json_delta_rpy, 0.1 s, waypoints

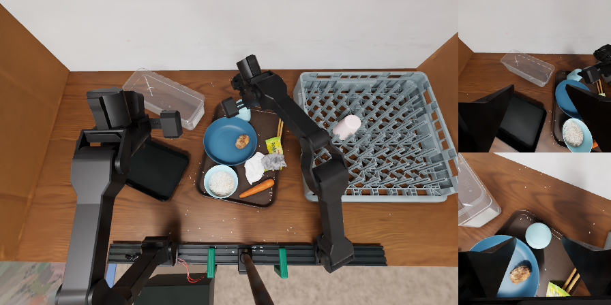R 505 -2 126, 42 20 -88, 44 -90 0, 78. L 348 254 307, 75 0 -66, 2 -100 1, 86. Camera 63 38 798, 35 2 -94, 0 -100 -2

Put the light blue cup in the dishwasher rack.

{"right": {"position": {"x": 6.9, "y": 3.6, "z": -18.4}, "rotation": {"roll": 1.5, "pitch": -3.0, "yaw": 0.0}}, "left": {"position": {"x": -0.1, "y": 0.0, "z": 0.6}, "rotation": {"roll": 0.0, "pitch": -0.1, "yaw": 0.0}}}
